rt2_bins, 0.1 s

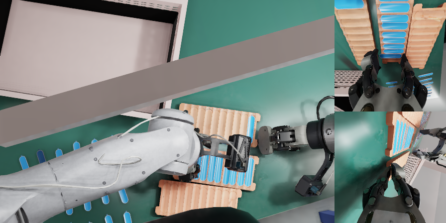R 275 -239 21, 13 80 -58, 9 58 81, 0. L 270 -93 43, -9 -22 -97, -93 37 0, 56. Camera 205 -17 1186, 15 -4 -99, -23 -97 0

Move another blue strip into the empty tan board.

0 128 128 128 128 128 128 255 127 130 127 129 127 128 150
